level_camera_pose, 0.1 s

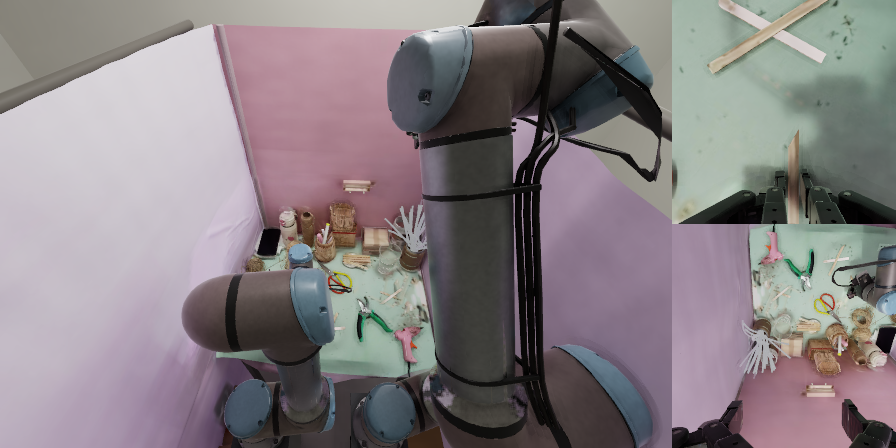R 213 267 493, 3 89 46, -100 1 5, 88. L -104 974 523, 0 100 0, -83 0 -55, 16. Camera 987, 1 71 70, 100 -1 0
R553567373503589546400501505088 L474743381500600500417500445016

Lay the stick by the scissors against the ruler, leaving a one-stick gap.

L474743381500600500417500445000
